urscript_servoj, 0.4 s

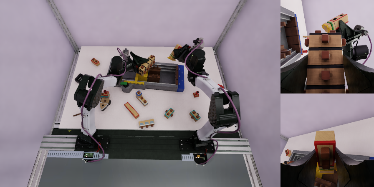R joints 8 95 62 28 -7 30, 505 -196 249, 96 26 -7, 19 -84 -51, 31. L joints -21 117 67 51 37 -86, 451 -6 199, 54 -84 0, -8 -5 100, 63. Camera -168 6 935, 48 2 -88, 2 -100 -2
servoj([0.1382, 1.6506, 1.0870, 0.4892, -0.1230, 0.5309]) # right
rq_move(163) # right
servoj([-0.3715, 2.0337, 1.1703, 0.8870, 0.6422, -1.5023]) # left
rq_move(70) # left

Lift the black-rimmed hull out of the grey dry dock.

servoj([0.1491, 1.6040, 0.9831, 0.5291, -0.2371, 0.7189]) # right
rq_move(255) # right
servoj([-0.3747, 2.0146, 1.1458, 0.9265, 0.5753, -1.5087]) # left
rq_move(192) # left
